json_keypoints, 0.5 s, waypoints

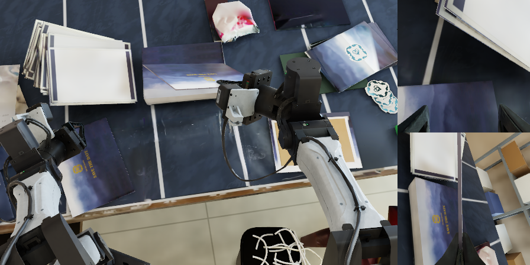R 406 94 213, 25 91 -34, 66 9 74, 2. L 242 408 71, 73 17 -66, 55 -72 42, 58. Camera 1 9 915, 38 13 -92, 34 -94 1
{"right": {"points": [376.4, -14.4, 254.1, 399.3, 93.4, 205.4, 413.7, 95.4, 221.5]}, "left": {"points": [153.8, 387.2, 149.8, 263.2, 379.8, 87.2, 219.9, 436.4, 54.2]}}

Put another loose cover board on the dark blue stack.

{"right": {"points": [390.9, 40.5, 221.2, 444.9, 137.3, 174.1, 453.9, 138.9, 191.9]}, "left": {"points": [130.3, 393.3, 142.7, 221.8, 391.5, 55.4, 176.1, 455.6, 42.6]}}
